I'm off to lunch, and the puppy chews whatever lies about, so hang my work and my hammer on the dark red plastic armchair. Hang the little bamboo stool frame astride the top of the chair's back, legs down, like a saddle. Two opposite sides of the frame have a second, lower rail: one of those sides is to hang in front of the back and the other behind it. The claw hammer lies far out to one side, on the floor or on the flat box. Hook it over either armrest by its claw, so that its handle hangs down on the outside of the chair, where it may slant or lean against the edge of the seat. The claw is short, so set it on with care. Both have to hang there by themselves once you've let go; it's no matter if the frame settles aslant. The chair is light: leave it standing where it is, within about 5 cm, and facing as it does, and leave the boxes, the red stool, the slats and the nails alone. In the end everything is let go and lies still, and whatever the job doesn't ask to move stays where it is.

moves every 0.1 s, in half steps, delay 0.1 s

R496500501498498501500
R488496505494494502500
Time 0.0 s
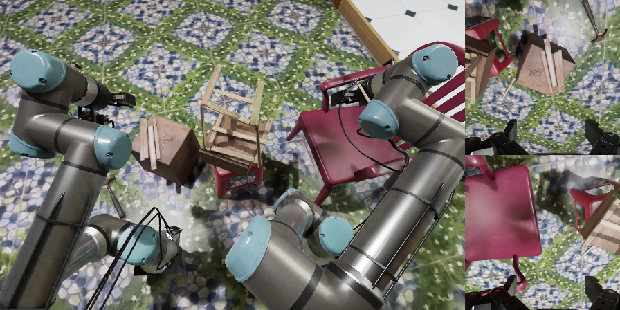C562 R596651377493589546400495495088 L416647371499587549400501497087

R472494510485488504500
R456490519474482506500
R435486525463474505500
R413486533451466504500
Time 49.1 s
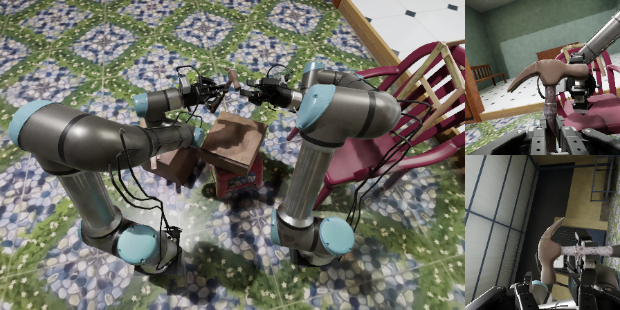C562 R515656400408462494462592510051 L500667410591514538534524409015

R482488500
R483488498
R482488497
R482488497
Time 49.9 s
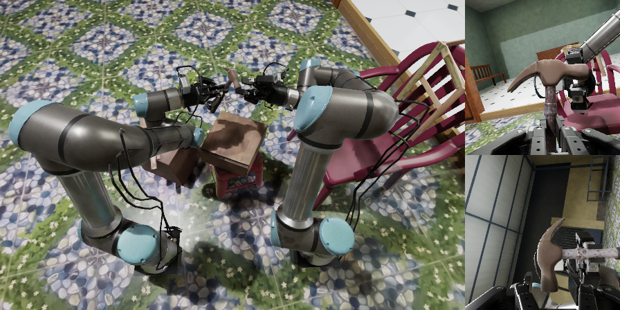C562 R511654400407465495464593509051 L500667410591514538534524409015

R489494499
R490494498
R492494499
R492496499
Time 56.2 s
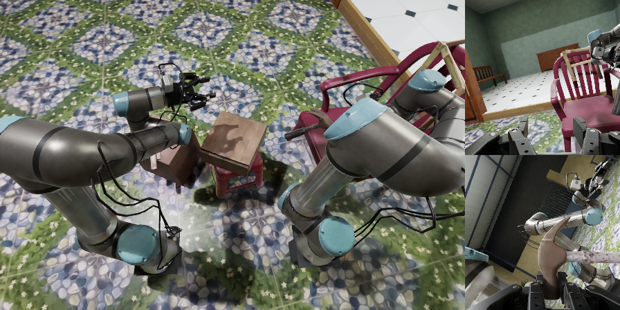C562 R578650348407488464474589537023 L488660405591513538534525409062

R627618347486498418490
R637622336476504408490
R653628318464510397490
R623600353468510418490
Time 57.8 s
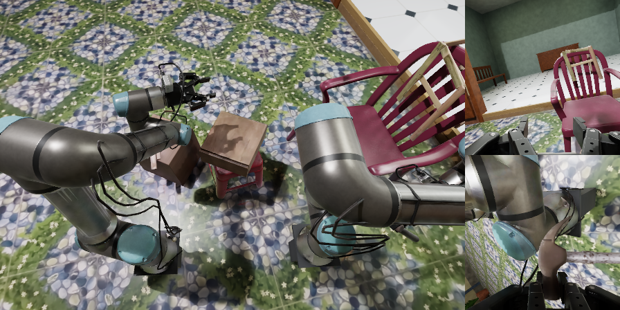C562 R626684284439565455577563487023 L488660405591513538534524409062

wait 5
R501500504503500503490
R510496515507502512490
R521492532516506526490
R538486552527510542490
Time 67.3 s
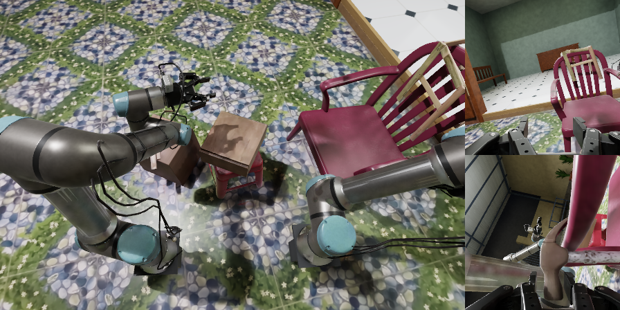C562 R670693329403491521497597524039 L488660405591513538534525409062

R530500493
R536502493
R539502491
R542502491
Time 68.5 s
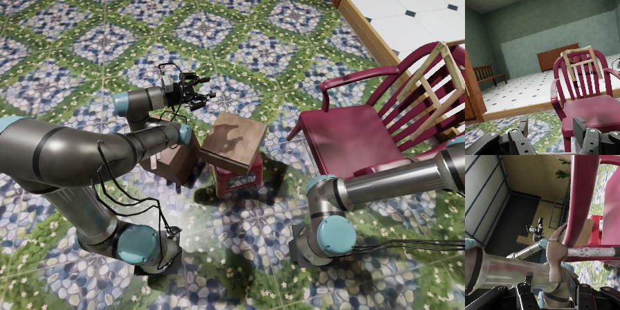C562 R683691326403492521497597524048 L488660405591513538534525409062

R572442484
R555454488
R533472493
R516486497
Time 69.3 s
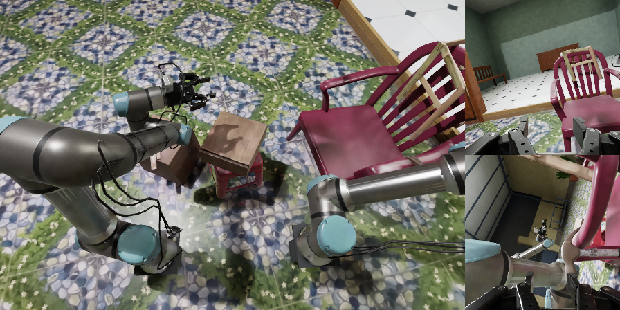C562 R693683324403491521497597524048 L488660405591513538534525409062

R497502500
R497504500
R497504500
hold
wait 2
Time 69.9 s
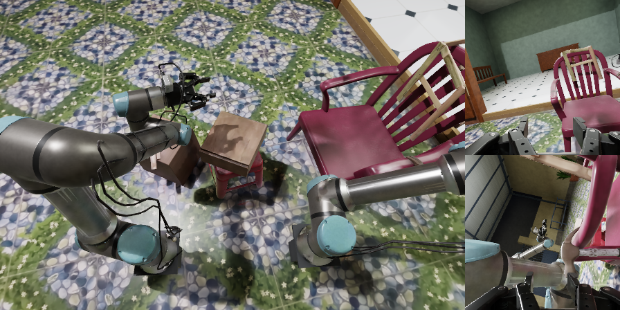C562 R693684324403491521496597524048 L488660405591513538534525409062

hold
hold
R500496500
hold
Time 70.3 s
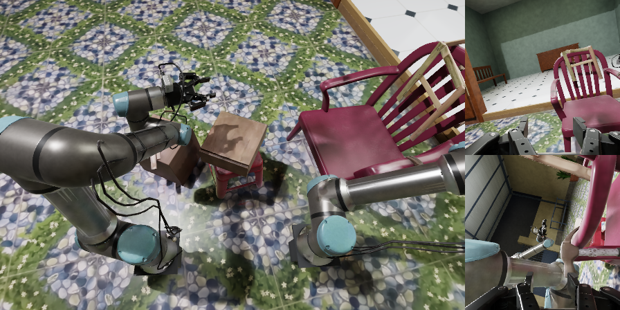C562 R693684324403491521496597524048 L488660405591513538534525409062

hold
hold
hold
hold
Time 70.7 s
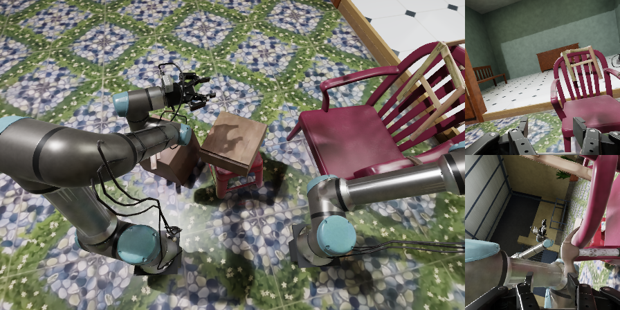C562 R693684324403491521497597524048 L488660405591513538534525409062

done
